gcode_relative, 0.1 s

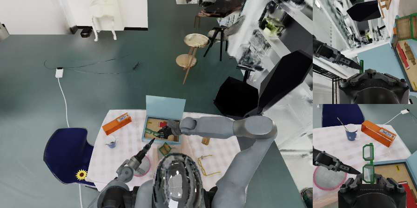R 441 51 242, 25 58 -78, 96 -26 11, 32. L 419 74 211, 82 -58 2, 17 20 -96, 0. Camera -114 61 1258, 63 0 -78, 2 -100 1

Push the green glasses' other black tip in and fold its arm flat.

T1 G91 G1 X0.0 Y0.0 Z0.0 A0.0 B0.0 C0.0 S0.0
T2 G91 G1 X0.7 Y-0.1 Z0.9
